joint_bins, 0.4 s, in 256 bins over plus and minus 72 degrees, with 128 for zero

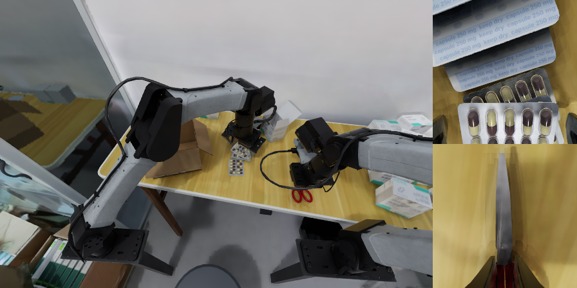R joints 22 69 33 -42 2 17, 194 -238 28, 20 4 -98, 9 -100 -2, 15. L joints -49 143 127 -69 -2 -15, 333 -69 26, 8 -5 -100, -55 -83 0, 92. Camera -86 -9 531, 65 6 -76, 6 -100 -3

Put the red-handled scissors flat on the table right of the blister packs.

127 130 125 133 127 127 28 128 128 128 128 128 128 224
